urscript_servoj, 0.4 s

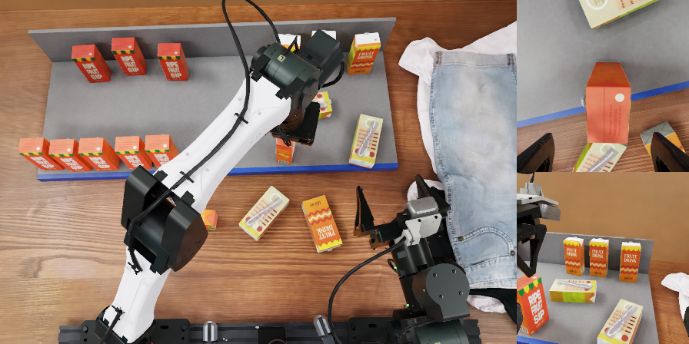R joints 9 -3 0 -4 -2 0, 237 -203 200, 98 19 -2, 19 -98 0, 93. L joints -40 129 126 -81 -4 -26, 362 -37 152, 12 -2 -99, -24 -97 -1, 60. Camera 38 2 901, 31 1 -95, -1 -100 -2
servoj([0.1598, -0.0569, 0.0029, -0.0638, -0.0358, -0.0003]) # right
rq_move(1) # right
servoj([-0.6953, 2.2547, 2.1940, -1.4063, -0.0699, -0.4480]) # left
rq_move(92) # left

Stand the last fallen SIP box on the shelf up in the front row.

servoj([-0.6900, 2.2436, 1.9901, -1.2071, -0.0595, -0.4093]) # left
rq_move(94) # left
